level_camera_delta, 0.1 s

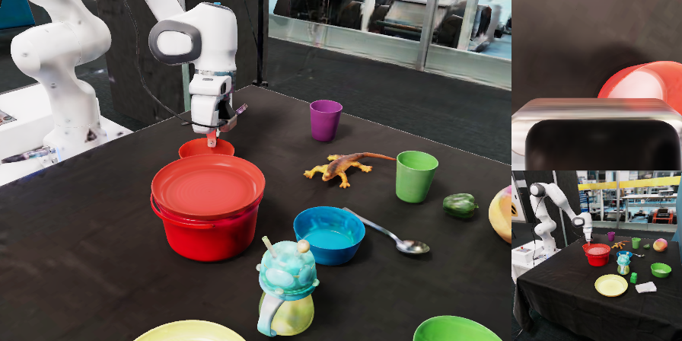R -90 488 963, -4 97 -24, -18 -24 -95, 3. Camera 530, 0 51 86, 100 -1 0

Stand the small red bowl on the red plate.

R500495500500500500497
